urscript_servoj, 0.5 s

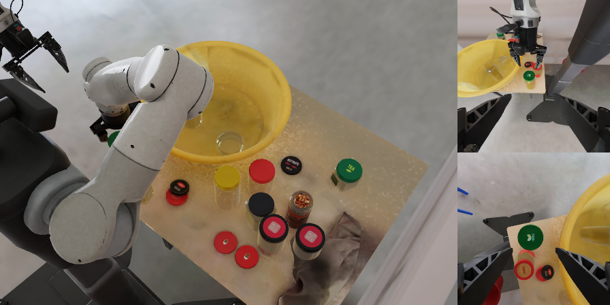R joints 33 -91 -36 -109 130 38 -11, 276 99 200, 4 17 -98, 98 -21 0, 81. L joints 75 42 -49 -117 -68 -23 -64, 245 287 324, 2 -67 -74, -100 -3 0, 81. Camera -98 -571 1248, 41 32 -85, 62 -79 0
servoj([0.5739, -1.5826, -0.6278, -1.8966, 2.2646, 0.6708, -0.1983]) # right
rq_move(3) # right
servoj([1.3073, 0.7271, -0.8585, -2.0347, -1.1929, -0.4002, -1.1188]) # left
rq_move(3) # left

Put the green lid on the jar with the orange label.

servoj([0.6210, -1.4847, -0.6503, -2.0074, 2.2130, 0.5989, -0.1846]) # right
rq_move(0) # right
rq_move(0) # left
